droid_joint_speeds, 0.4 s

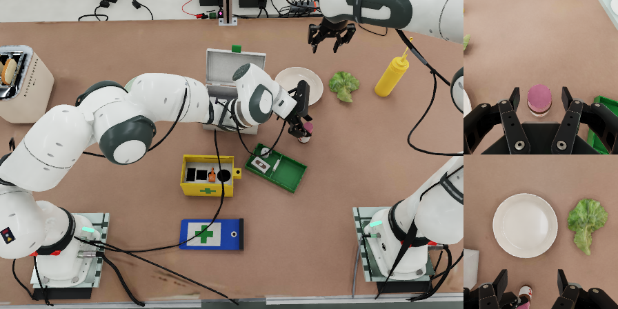R joints 47 6 -27 -112 3 118 19, 539 -319 268, 0 0 -100, -1 -100 0, 66. L joints -55 57 -12 -72 -51 156 84, 348 -278 92, -14 -70 -70, -98 19 1, 65. Camera -231 7 1070, 44 -1 -90, -3 -100 0

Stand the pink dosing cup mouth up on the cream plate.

[0.00, 0.00, 0.00, 0.00, 0.00, 0.00, 0.00, 0.25, 0.00, -0.01, 0.00, -0.01, 0.00, 0.00, 0.00, 0.27]
